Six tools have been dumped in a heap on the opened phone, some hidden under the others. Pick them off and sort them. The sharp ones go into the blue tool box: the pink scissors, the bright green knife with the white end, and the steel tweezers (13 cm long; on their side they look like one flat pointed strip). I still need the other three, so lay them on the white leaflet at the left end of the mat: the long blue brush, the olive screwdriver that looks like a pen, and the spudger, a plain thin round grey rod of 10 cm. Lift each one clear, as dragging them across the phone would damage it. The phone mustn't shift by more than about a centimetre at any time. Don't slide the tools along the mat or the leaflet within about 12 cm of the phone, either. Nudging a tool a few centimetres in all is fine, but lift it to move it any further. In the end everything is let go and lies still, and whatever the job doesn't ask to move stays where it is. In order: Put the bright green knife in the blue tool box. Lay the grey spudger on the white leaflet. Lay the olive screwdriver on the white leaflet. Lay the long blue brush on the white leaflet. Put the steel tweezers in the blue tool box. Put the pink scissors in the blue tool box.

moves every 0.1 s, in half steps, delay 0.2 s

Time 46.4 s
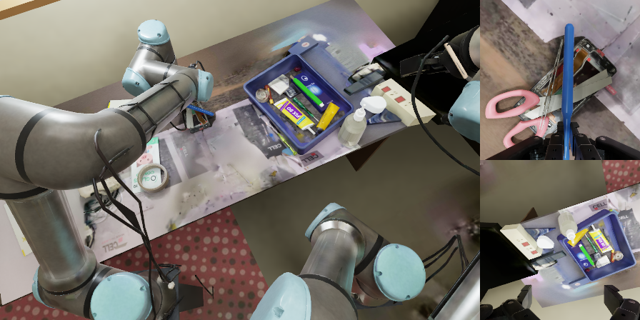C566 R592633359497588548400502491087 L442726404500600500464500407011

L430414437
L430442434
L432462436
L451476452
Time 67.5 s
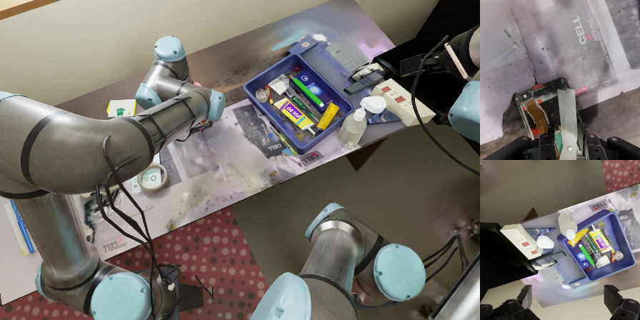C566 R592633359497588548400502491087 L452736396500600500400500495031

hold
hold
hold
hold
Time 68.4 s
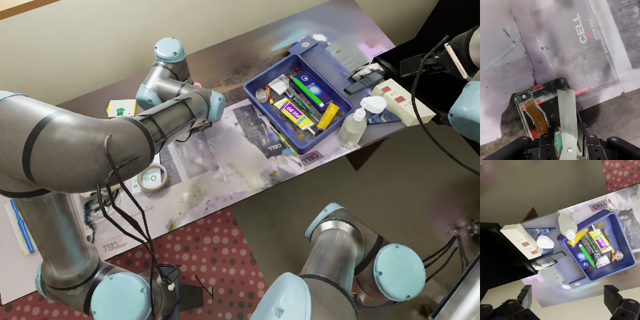C566 R592633359497588548400502491087 L451737396500600500400500494021

L501496501500500500479
L501496501500500500479
hold
L501482501
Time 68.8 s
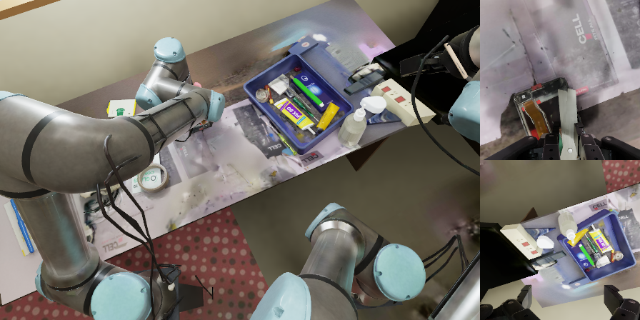C566 R592633359497588548400502491087 L451737396500600499400500494021

L501468501
L501438501
L501412501
L510386504
L518368507
L544376515
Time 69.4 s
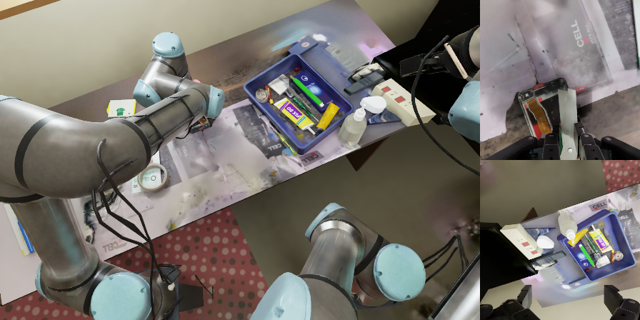C566 R592633359497588548400502491087 L451728396500600499400500494021

L567390521
L581418526
L588440527
L584458526
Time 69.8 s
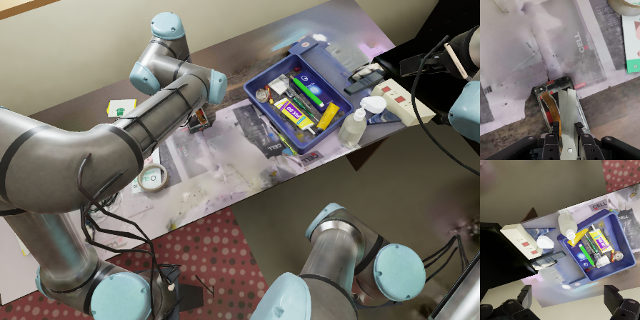C566 R592633359497588548400502491087 L458715398500600499400500494021

L575472523
L554482516
L537490511
L521494507
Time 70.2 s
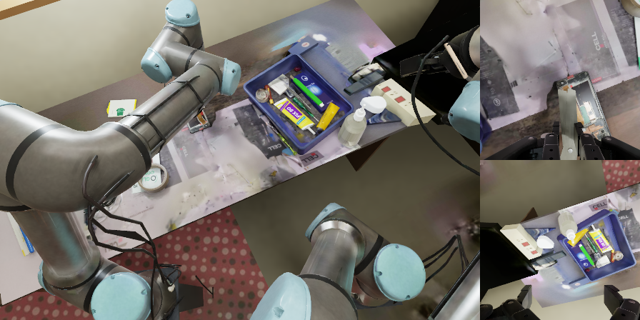C566 R592633359497588548400502491087 L467711401500600500400500494021

L511496503
L507498501
L503498500
hold
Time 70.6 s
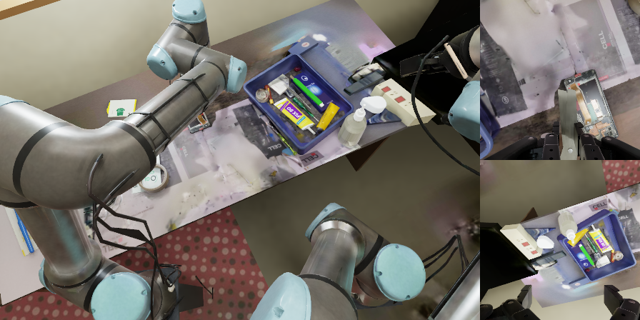C566 R592633359497588548400502491087 L468711402500600500400500494021

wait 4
L532498495500494500490
L559498491500488500490
L606498483500476500490
L641500476500468500490
L676502469500460500490
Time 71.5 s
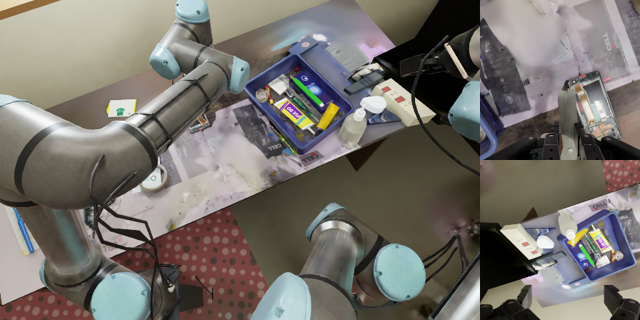C566 R592633359497588548400502491087 L475710401500600500401500490021

L699502466500456500490
L715502461500452500490
L722502460500450500490
L726502458500450500490
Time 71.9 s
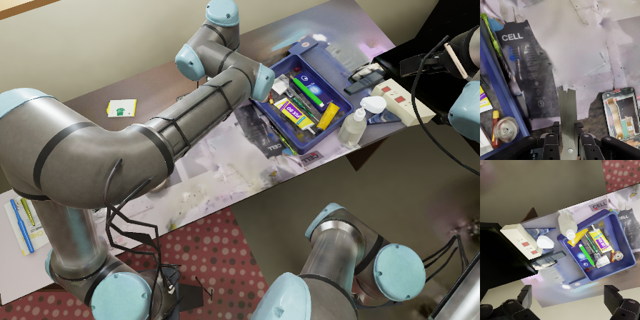C566 R592633359497588548400502491087 L495710398500600500403500475021

L729502458500448500490
L723506458500450500490
L717510461500450500490
L689538464500460500490
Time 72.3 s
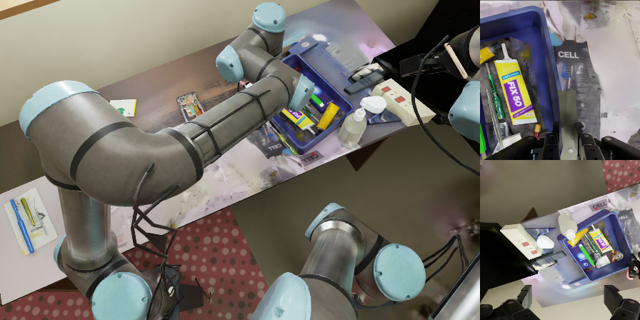C566 R592633359497588548400502491087 L525710392500600500412500452021

L664562470500468500490
L617588478500480500490
L582604485500488500490
L549602492500494500490
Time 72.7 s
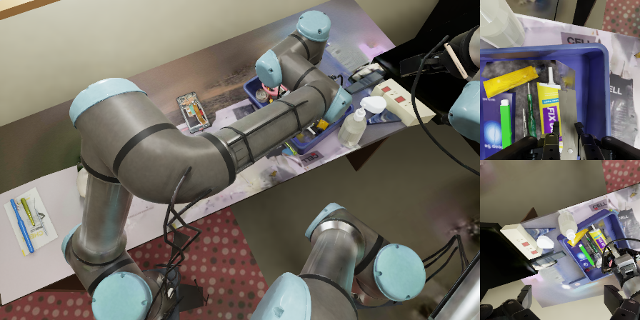C566 R592633359497588548400502491087 L545716389500600500420500440021

L527598496
L511580497
L504566499
L501544499
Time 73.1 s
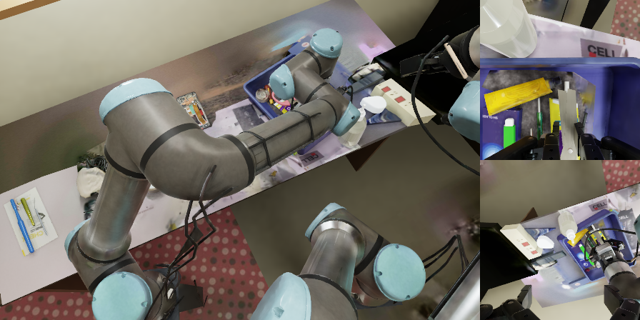C566 R592633359497588548400502491087 L550727388500600500421500439021

L500530500
L499518499500500500514
L499512499500500500511
L499508499500500500511
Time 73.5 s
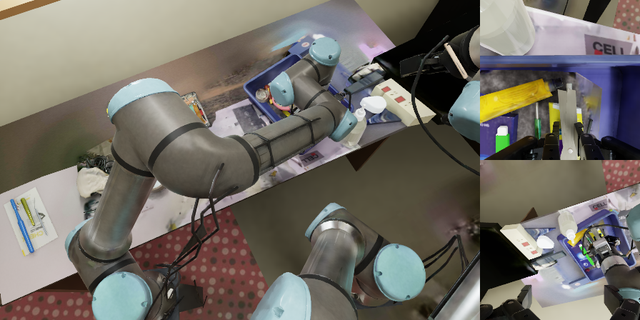C566 R592633359497588548400502491087 L550731388500600500421500439021

L499506499500500500511
L499506499
L499506499
L500504500
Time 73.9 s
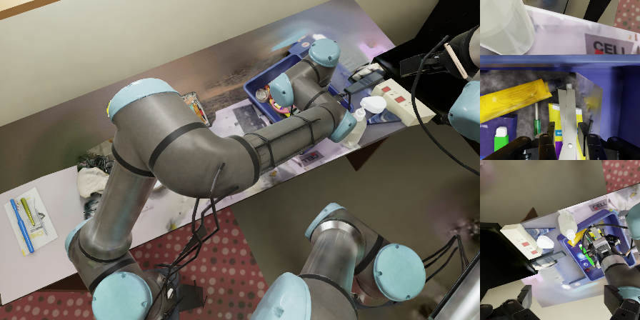C566 R592633359497588548400502491087 L550731388500600500421500439032

hold
hold
hold
hold
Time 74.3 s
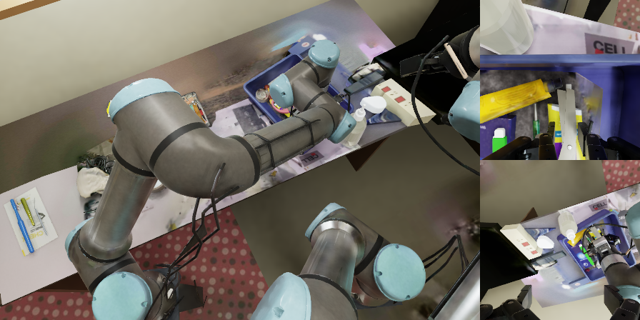C566 R592633359497588548400502491087 L550732388500600500421500439032

hold
L499478501
L499460501
L499430501
L500402500
L500392500
L500388500
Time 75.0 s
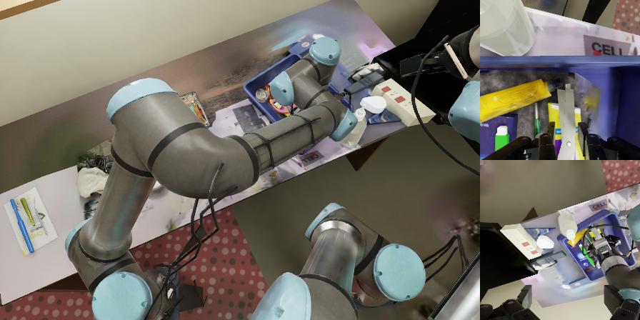C566 R592633359497588548400502491087 L550727388500600500421500439032

L500398500
L500408500
L500434500
L500456500
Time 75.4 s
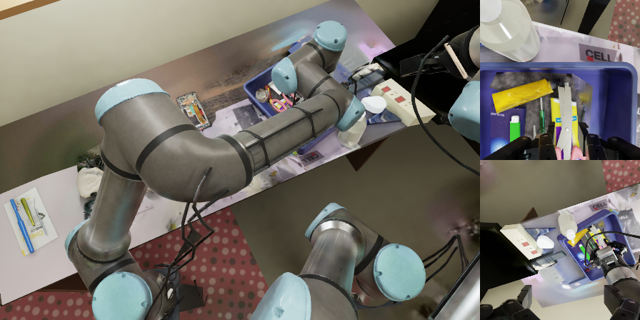C566 R592633359497588548400502491087 L550715388500600500421500439032

L500474500
L500484500
L500490500
L500496500
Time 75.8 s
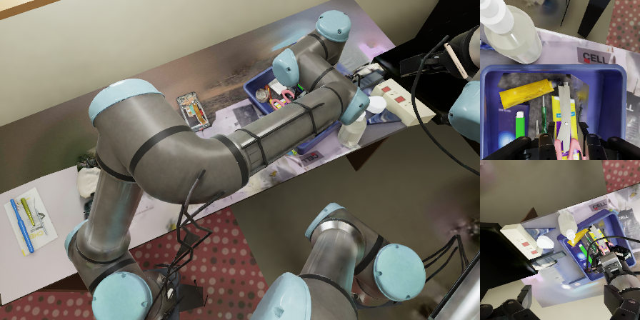C566 R592633359497588548400502491087 L550710388500600500421500439032

hold
hold
L500504500
L500504500
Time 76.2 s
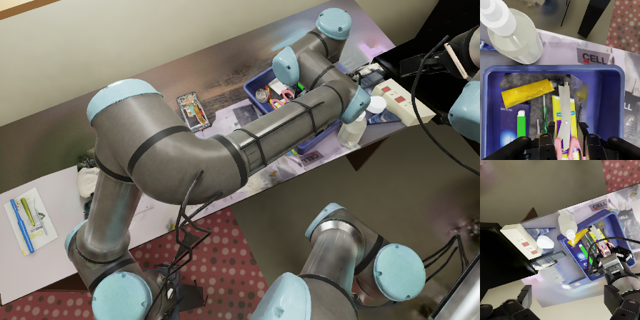C566 R592633359497588548400502491087 L550709388501600500421501439032

L500504500
L500504500
L500504500
hold
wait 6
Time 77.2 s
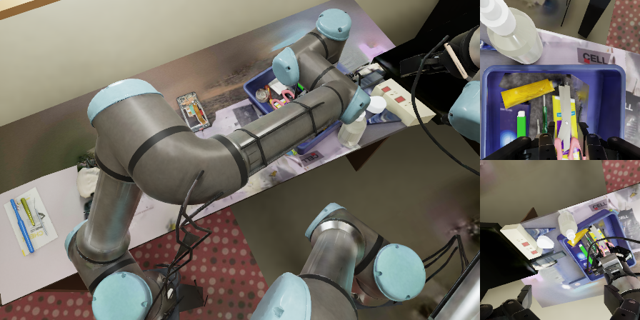C566 R592633359497588548400502491087 L550709388500600500421500439032

hold
hold
hold
hold
